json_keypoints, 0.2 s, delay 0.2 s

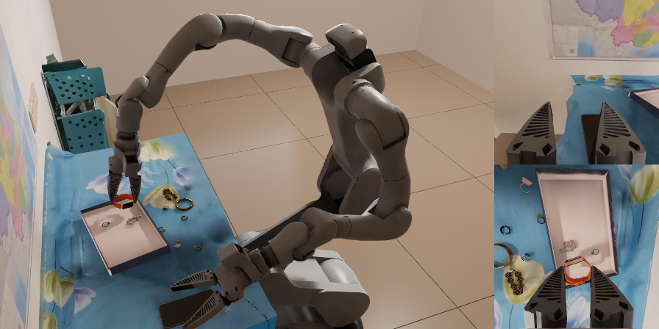R 502 -187 62, 19 1 -98, 98 6 19, 65. L 423 336 95, 93 0 -38, 0 -100 0, 119. Base. Camera 525 1131 1060, -27 -78 -56, -95 33 0
{"right": {"points": [478.7, -188.5, 180.1, 460.5, -189.3, 54.2, 543.5, -184.5, 70.7]}, "left": {"points": [312.3, 335.4, 140.7, 423.8, 266.6, 95.4, 423.1, 405.4, 95.5]}, "base": [0.0, 0.0, 0.000]}

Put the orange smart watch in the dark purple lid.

{"right": {"points": [492.0, -186.8, 162.9, 477.0, -188.0, 37.4, 554.2, -183.1, 53.0]}, "left": {"points": [312.4, 335.2, 141.0, 423.9, 266.6, 95.4, 423.0, 405.4, 95.6]}, "base": [-0.1, 0.0, 0.000]}
